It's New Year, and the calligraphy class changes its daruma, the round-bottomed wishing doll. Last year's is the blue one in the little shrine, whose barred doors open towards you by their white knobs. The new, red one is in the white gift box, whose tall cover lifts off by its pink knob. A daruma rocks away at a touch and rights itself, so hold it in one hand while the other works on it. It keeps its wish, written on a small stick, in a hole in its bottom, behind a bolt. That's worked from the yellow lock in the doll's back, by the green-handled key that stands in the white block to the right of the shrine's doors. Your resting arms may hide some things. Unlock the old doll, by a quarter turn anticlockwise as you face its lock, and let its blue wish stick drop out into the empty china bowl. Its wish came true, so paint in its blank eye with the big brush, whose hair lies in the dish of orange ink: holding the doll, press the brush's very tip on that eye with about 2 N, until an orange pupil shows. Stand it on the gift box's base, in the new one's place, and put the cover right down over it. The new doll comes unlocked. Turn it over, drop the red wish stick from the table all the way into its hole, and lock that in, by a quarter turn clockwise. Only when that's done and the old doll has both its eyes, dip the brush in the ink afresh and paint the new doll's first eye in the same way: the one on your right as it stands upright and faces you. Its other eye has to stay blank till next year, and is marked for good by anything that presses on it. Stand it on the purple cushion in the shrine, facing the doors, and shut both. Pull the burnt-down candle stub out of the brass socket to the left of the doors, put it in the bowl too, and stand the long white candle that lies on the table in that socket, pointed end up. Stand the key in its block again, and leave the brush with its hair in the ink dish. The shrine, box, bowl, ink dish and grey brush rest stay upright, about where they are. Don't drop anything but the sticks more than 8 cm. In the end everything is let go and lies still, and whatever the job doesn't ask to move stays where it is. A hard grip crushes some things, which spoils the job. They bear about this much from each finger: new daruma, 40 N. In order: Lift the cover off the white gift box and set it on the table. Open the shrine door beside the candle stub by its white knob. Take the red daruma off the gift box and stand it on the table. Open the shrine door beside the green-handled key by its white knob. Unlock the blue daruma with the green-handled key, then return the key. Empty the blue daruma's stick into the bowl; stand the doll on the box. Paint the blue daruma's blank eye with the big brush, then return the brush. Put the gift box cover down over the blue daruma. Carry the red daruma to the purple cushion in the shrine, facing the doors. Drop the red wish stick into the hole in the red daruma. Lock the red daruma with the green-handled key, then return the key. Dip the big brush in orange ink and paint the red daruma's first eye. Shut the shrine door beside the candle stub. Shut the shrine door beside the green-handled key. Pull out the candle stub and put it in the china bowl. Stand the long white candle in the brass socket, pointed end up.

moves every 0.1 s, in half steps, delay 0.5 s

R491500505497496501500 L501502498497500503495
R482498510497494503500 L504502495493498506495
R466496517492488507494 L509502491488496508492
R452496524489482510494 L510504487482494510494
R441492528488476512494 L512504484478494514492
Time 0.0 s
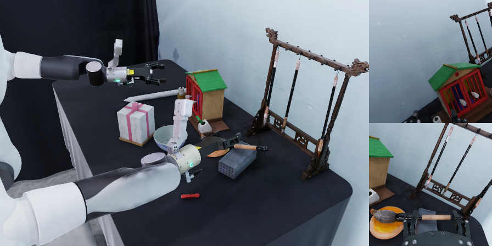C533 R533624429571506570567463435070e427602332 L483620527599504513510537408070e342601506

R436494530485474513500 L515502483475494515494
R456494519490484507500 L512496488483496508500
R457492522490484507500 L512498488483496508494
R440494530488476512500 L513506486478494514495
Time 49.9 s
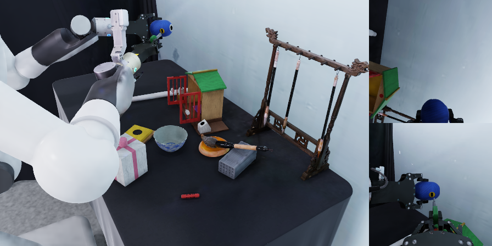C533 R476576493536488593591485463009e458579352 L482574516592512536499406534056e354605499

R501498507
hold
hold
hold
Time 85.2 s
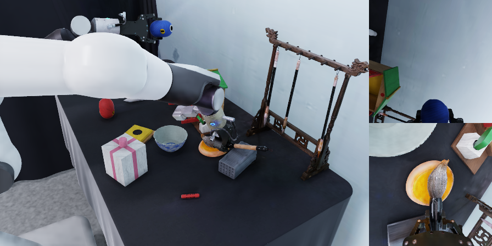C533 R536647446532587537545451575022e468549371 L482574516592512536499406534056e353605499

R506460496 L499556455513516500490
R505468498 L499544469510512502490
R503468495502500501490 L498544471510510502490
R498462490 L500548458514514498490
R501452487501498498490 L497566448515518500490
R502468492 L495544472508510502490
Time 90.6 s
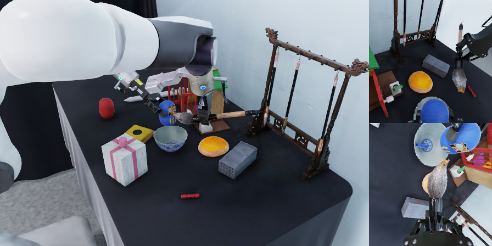C533 R517615435514590542520456587022e465530345 L490625459574558466475477406056e370587516

R497502505
R497502505
R497502505
hold
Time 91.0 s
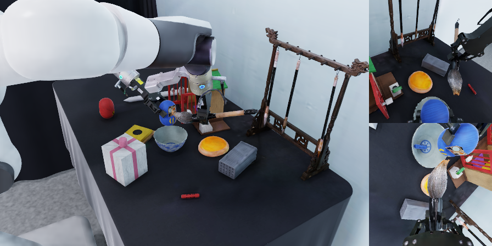C533 R517615437514590542520456587022e466530346 L490624458573560467474480406056e371586516

hold
hold
hold
R499502506499502497490
R498502510499504497490
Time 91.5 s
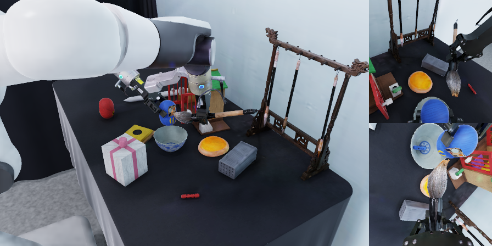C533 R516615437514590542520456587022e466530347 L490624458573560467473480406056e372586516

R492506518500504496490
R491506520498506495490
R489506515
R491506514
R492506512500502500490
R494504508
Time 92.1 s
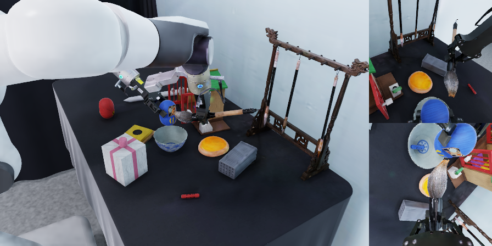C533 R517616440518589542522455587022e466530348 L490624458573560467473480406056e372586516

R492504507
R490504507
R490504508
R490502508
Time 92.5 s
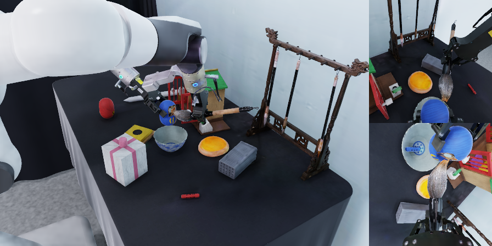C533 R516617442520589541523455586022e467530350 L490624458573560467473480406056e372586516

R491502505
R494502504
R494502504
R494502504
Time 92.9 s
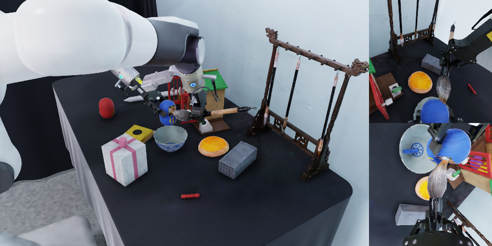C533 R515617444520589541523455586022e467530351 L490624458573560467473480406056e372586516

R495500502
R495500502
R495500502
R495500502
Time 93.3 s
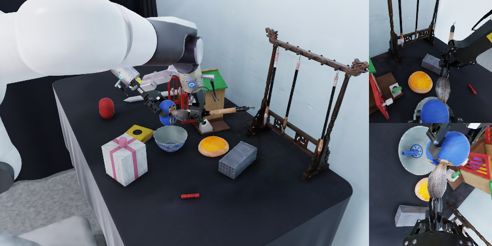C533 R514618444520589541523455586022e467530351 L490624458573560467474480406056e372586516

R495500502
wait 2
R501500498
R503498497
R508498493
R513498486
R523500480505500504490
R530502474506500507490
R526504477502502505490
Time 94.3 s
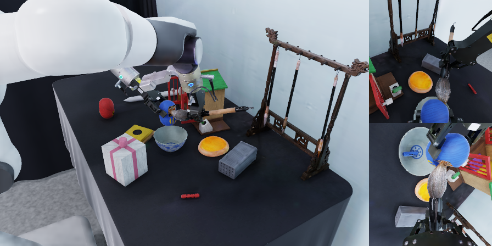C533 R513618444520589541523455586022e467530351 L490624458573560467473480406056e372586516

R521504483503502503490
R521504483505500504490
R522506481504502506490
R521506483502502505490
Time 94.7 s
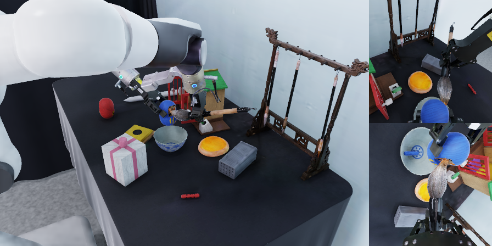C533 R515617443516589543522454586022e467531350 L490624458573559467473480406056e372586516

R515504487
R517504488501502503490
R517504488503502503490
R516506490
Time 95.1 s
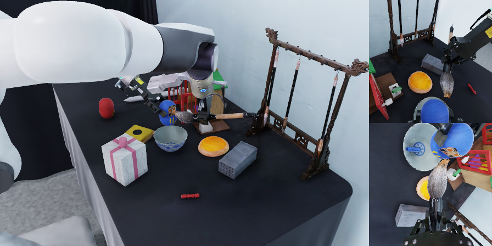C533 R518618440512588546523453585022e467532349 L490624458573559467473480406056e372586516

R510504493
R507500494
R504500495
R506500496
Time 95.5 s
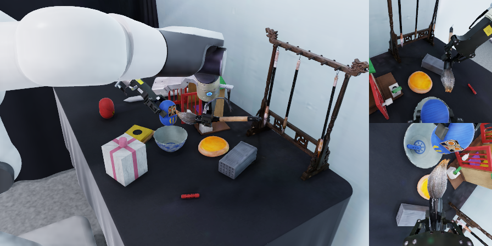C533 R520619438509587548525452584022e467534349 L490624458573560467473480406056e372586516

R506500496
R504500495
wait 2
R502496496 L489500506504500502490
R504492495500502500490 L477500511505500503490
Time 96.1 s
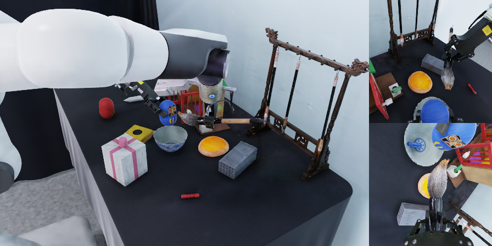C533 R521619438510587548526451584022e467534349 L490624458573560467473480406056e372586516

R514498502499510497490 L457502522510502502490
R524506509498516495490 L440508530515504505490
R510508511499510497490 L458508520509502504490
R515522516498512495490 L458510520509502504490
R528536521497518492490 L442514526513502506490
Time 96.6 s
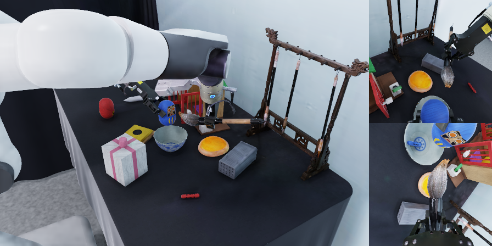C533 R522619437510587548526452584022e467534349 L488623459573561468473482405056e370586517

R523542526496518494490 L435518532515502507490
R524552524496516494490 L442528526513504506490
R525562527496514494490 L447538524513502506490
R517556521497512497490 L456536519509502504490
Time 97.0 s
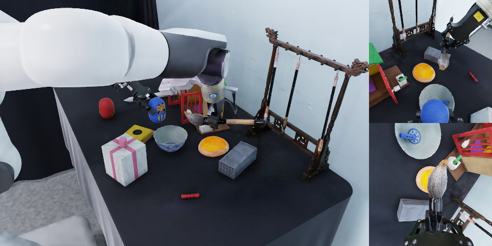C533 R526620438517587545532451581022e467535351 L480624463571564471472488405056e364584521

R510556518498508499490 L466540513505502503490
R511558514499506497490 L473550512505500503490
R504556511 L480552504
R499548506 L490546502
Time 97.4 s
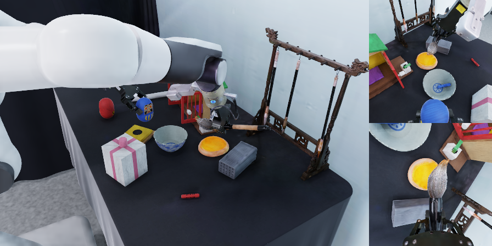C533 R533630443529587540541451577022e469540359 L467629469568570477470497405056e356581525

R499536502 L497532503
R497528501 L496522498
R499518502 L498512499499500502505
R499512502 L496508498
